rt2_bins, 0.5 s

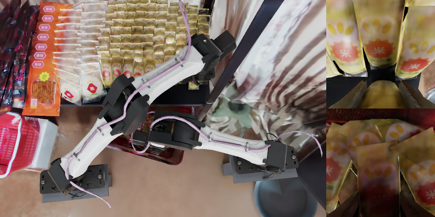R 173 20 -292, 35 -6 -94, -34 -94 -7, 38. L 312 -117 48, 21 -1 -98, -2 -100 0, 34. Camera -25 25 840, 27 -3 -96, -10 -100 0

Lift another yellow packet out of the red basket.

0 129 129 128 130 127 127 172 128 128 128 128 128 128 161
